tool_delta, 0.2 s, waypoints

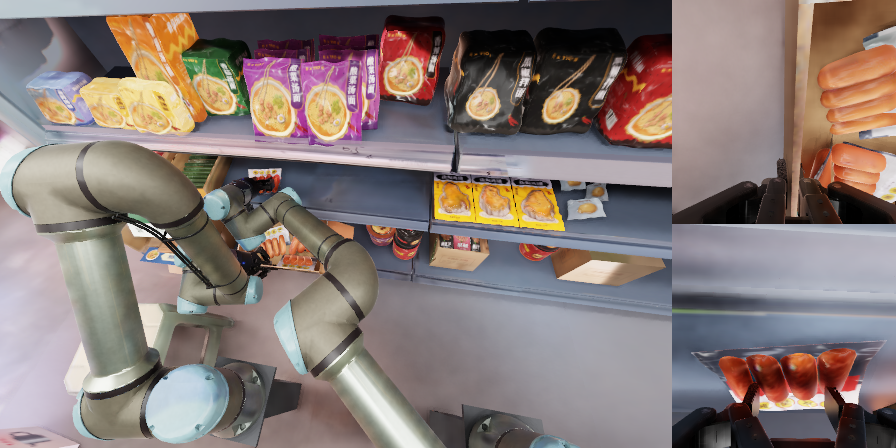R -339 736 666, 11 58 80, -99 0 13, 60. L -303 879 374, 54 82 20, 16 -34 93, 7. Camera 761, -7 85 53, 100 9 0

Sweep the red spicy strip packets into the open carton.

R504490496500500500499 L500500500500500500493
